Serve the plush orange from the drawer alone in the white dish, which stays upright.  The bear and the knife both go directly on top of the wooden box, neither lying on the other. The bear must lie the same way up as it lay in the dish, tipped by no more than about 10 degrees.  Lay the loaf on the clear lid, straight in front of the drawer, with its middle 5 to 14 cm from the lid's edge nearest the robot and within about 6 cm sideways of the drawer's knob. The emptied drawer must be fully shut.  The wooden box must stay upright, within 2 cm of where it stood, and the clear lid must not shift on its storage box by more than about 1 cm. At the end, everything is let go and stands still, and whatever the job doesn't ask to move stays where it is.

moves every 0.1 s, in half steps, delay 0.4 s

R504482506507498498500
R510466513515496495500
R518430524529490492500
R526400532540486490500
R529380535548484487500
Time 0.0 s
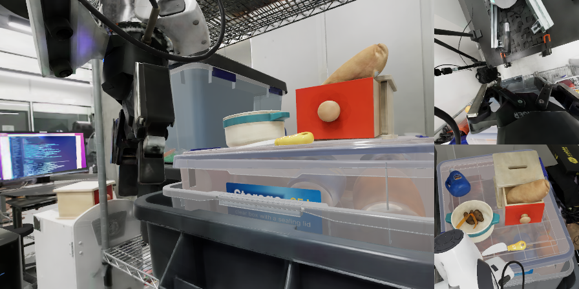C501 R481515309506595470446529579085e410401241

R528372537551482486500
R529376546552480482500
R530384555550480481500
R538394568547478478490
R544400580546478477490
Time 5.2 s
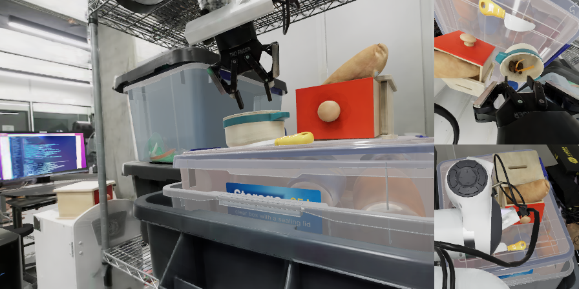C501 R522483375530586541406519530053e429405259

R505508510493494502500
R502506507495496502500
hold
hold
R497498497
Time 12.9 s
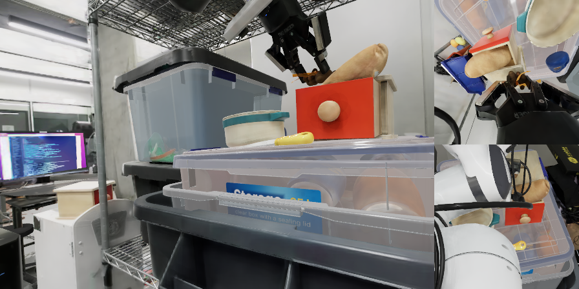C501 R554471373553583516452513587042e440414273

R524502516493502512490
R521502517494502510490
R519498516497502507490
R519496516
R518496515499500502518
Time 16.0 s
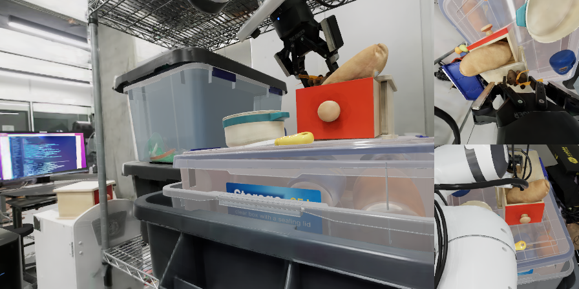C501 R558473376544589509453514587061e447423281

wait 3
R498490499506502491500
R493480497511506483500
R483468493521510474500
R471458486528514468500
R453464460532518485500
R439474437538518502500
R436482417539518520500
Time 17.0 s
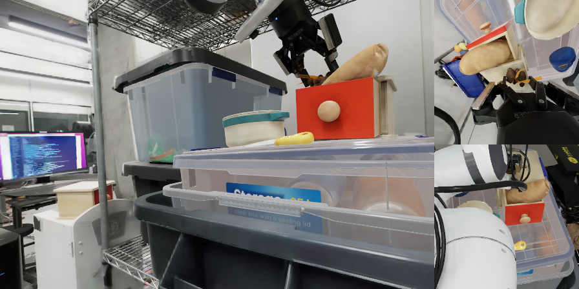C501 R558471377551585512456513589061e444419278

R436484406541518527500
R437494409538520534500
R440500416537522538500
R446510429531522542500
R452516441528524543500
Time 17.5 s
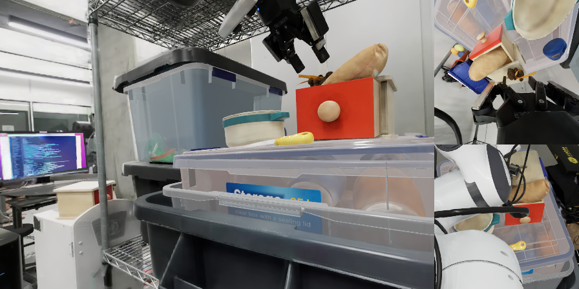C501 R550465370555580524468494594061e435410267

R459522445522524547500
R464526449518524548500
R468526455515524549495
R471528459513524550495
R473528464510526551495
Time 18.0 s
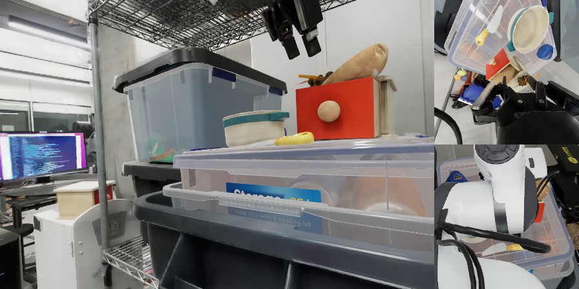C501 R541467356538586533487470595061e429404254

R476528467510526551500
R481526471510526551500
R486524475510524551500
R489524479508524550500
R494526483508524550500
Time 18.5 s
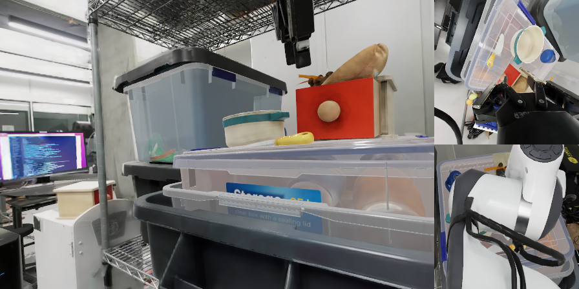C501 R534474347517592534512464592055e429404251

R497526486508526550494
R500526489507524548494
R505516498507518537500
R506510500507516533500
R506506502505514530500
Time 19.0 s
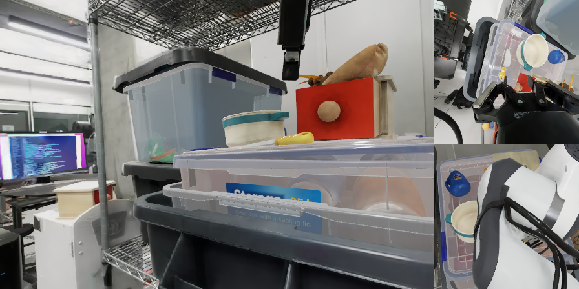C501 R529480339493592538537467587054e432404251

R506504502506512528500
R507502503505512526500
R512498507505508519500
R512496507506508517500
R512496509505508519500
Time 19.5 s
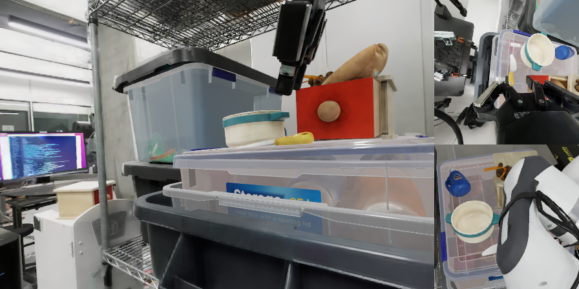C501 R526485336480589541551474582049e435405253

R509498506505508521500
R512498507506508517500
R516494508506506513500
R516490513505504509500
R516488515504502506500
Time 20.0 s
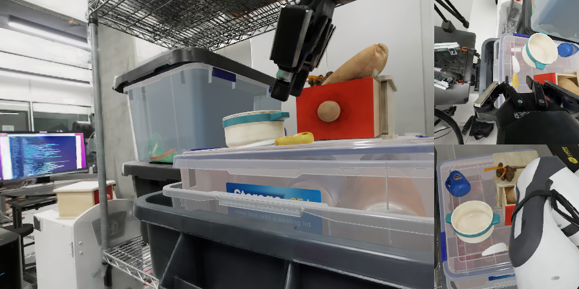C501 R525487334472586543559480578049e437406254

R516486515505500504500
R516486515505500504500
R516488513
R514492508
R509496504
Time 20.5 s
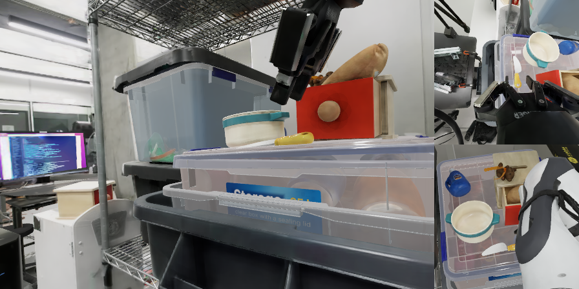C501 R525488334470584544561481577049e439407254

R504498501
hold
hold
hold
hold
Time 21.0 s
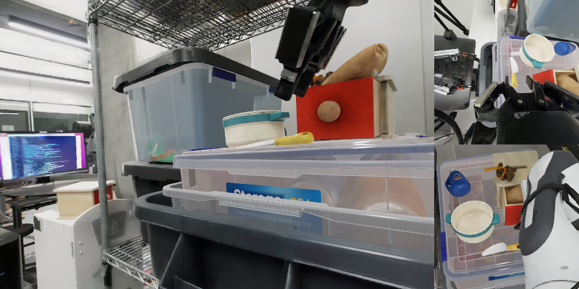C501 R527487335469583546562481576049e440408256

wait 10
R496502499
hold
hold
hold
hold
hold
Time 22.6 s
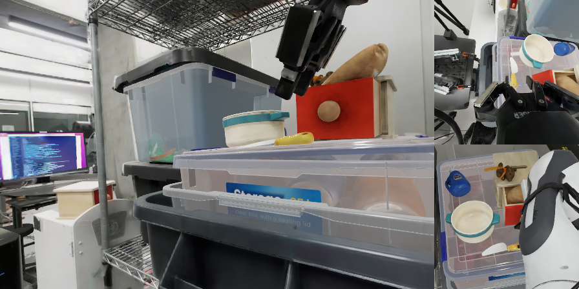C501 R527486335469583546562481576049e440408256

R502516507496502499500
R499530513492502499500
R498548521490502498500
R501556524486504497500
R506560524486504497500
R510550519486504497500
R513542511488504497495
R514536508491506496495
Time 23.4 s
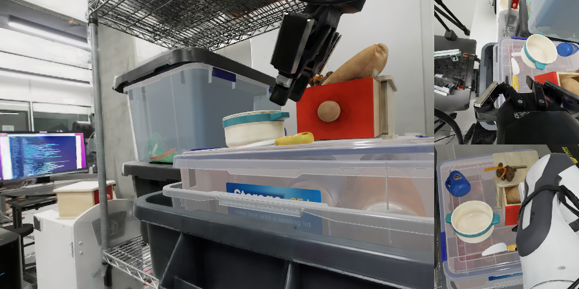C501 R525490337468583545561482577049e440408256

R515534506491506496500
R513530505493504497500
R511530504493504497500
R513530505493504497500
R513532505493504495500
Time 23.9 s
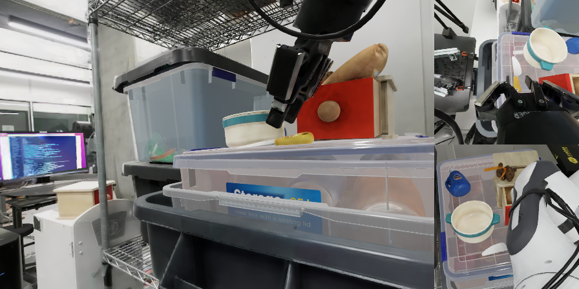C501 R524496339468585542562485577044e441409259

R513526505495504496500
R511522504495502496500
R511516504495502496500
R513512505
R513512505
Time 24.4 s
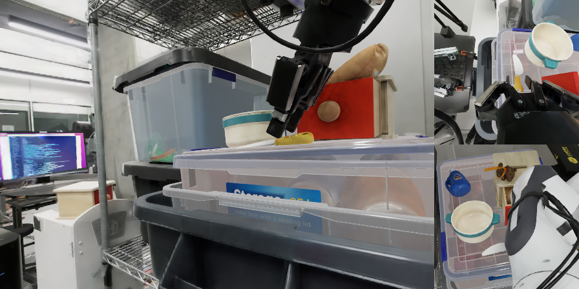C501 R524500339468585541562486577044e442409259

R513512505
R509512504
R507508503
R506504502
R506502502
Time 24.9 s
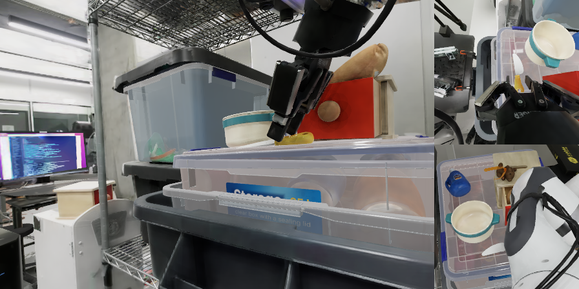C501 R525500339469586541562485577044e442409260

R506500502
R504500501
R504500501
hold
R502500501499500502460
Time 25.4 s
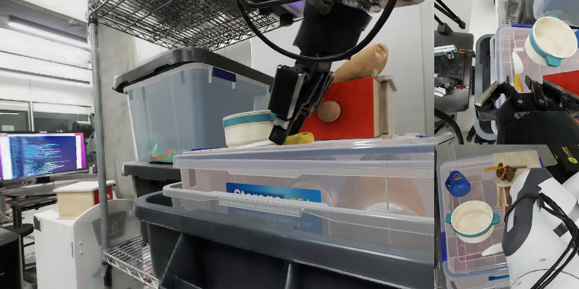C501 R525501339470587540563486577044e442410260

R502500501499500502460
R500500500499500502460
R498502499499500502469
R497502497501498503478
R497502497501498503481
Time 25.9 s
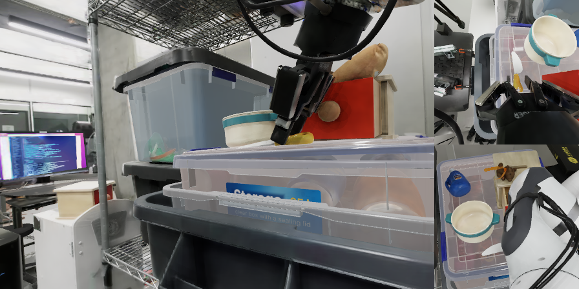C501 R526501339471587540563486576032e442410260

R497502497501498503481
R497502497501498503481
R497502497
R497502497
hold
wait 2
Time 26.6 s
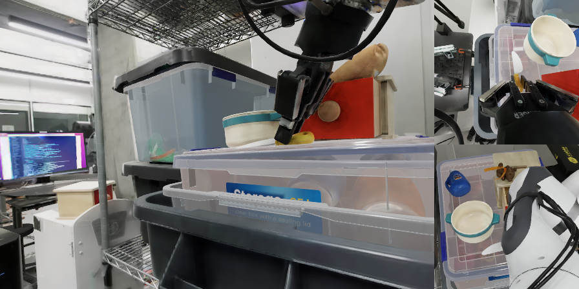C501 R526501339470587540563487576020e443410261

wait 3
R496482494
R494464489
R488422480
R485382473
R485346468501506498490
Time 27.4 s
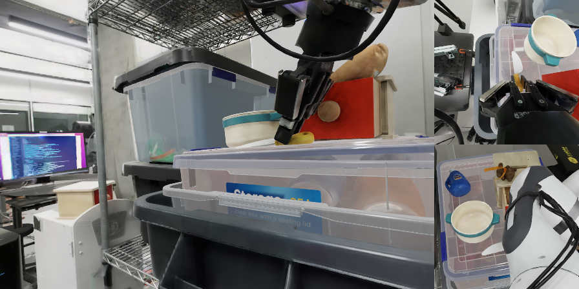C501 R526501339470587539563487577020e443410260

R486326469501512498490
R498344488502528501490
R510370506503540503490
R523406524504550506490
R530428538507554509490
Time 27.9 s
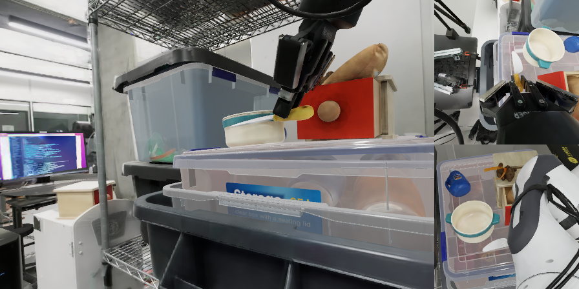C501 R525486336468586540563487577020e441408257

R537440549509556510490
R541442555512558509490
R546442559511558511490
R548440564511560511490
R557444568512560513490
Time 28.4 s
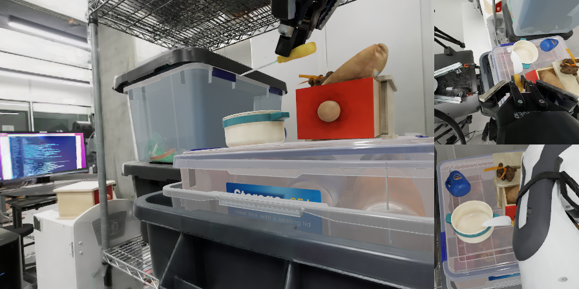C501 R529470338476584549581489558020e437406253

R565448571512558513490
R577458571511554515490
R586466572512552518490
R572472558510540513490
R577478556509536514490
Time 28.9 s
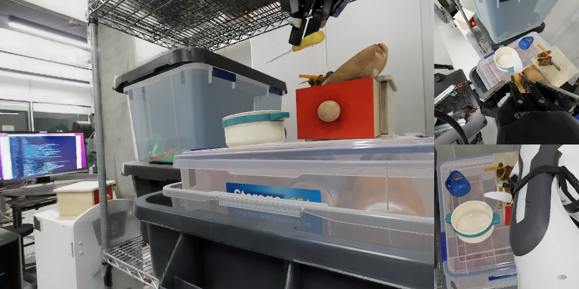C501 R537463347488580558596495527020e438407255

R584478554511536515490
R571474543510528513490
R579476546510530513490
R583478552509532514490
R566474545510526513490
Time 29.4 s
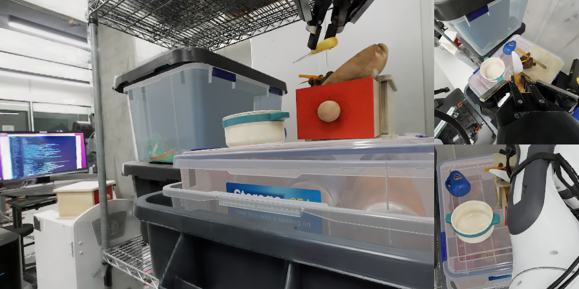C501 R549462356494577563600505504020e445411261

R573478550509528514490
R577480550509528516490
R563476542508524514490
R555490530503522514490
R546500520499520514490
